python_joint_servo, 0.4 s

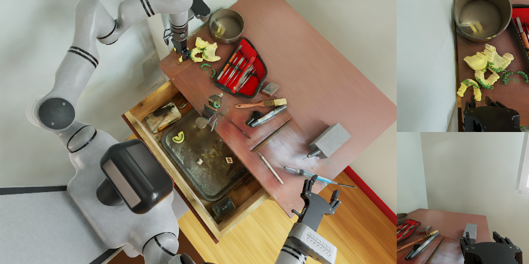R joints 2 109 -41 -122 -111 -76 150, 424 -342 179, 94 21 -26, 23 -97 3, 64. L joints -66 -71 115 50 105 101 -197, 417 309 39, 0 6 -100, -3 -100 -6, 33. Camera 162 -106 842, 13 16 -98, 77 -64 0
right.servo_j([0.039, 1.905, -0.717, -2.129, -1.942, -1.333, 2.614])
right.gripper.move(0.064)
left.servo_j([-1.156, -1.244, 2.007, 0.872, 1.835, 1.763, -3.440])
left.gripper.move(0.033)

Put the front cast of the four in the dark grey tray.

left.servo_j([-1.114, -1.282, 2.022, 0.876, 1.855, 1.709, -3.439])
left.gripper.move(0.032)
